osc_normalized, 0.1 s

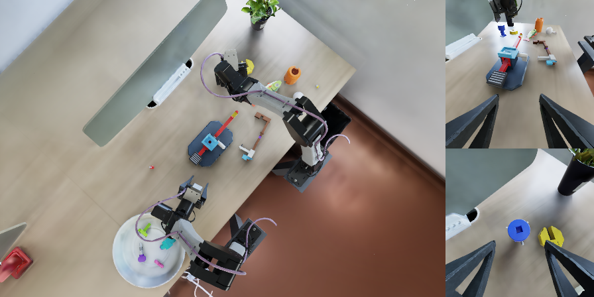R 513 -296 103, 57 -43 -70, -59 -80 1, 75. L 294 134 94, 23 -87 -43, -97 -25 0, 60. Camera 240 50 1176, 7 -7 -100, -75 -66 0

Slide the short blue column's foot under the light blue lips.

[-0.001, 0.000, 0.002, 0.000, 0.000, 0.000, -0.69, 0.000, 0.000, 0.000, 0.000, 0.000, 0.000, -0.35]
